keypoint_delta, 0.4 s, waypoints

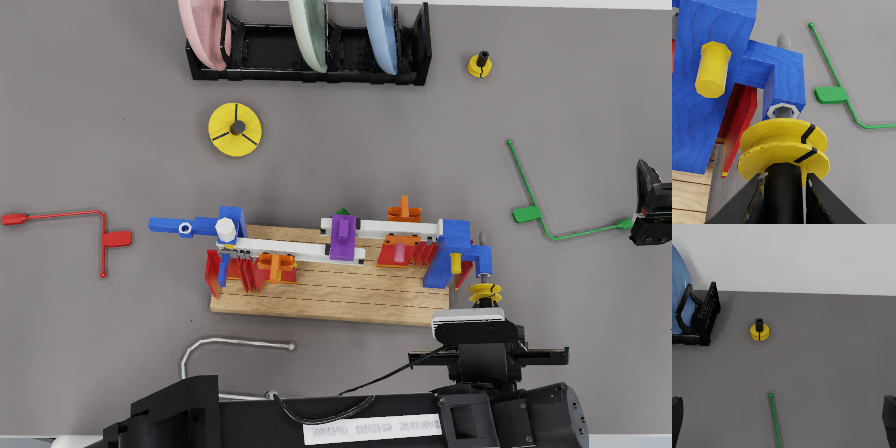R 361 500 295, -6 39 92, 100 1 6, 81. L 213 707 215, 22 49 85, 94 -33 -5, 16. Camera 853, 4 91 42, 100 -4 0

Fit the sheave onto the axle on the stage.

R519496555489505489478503504 L497502502491501502521493500
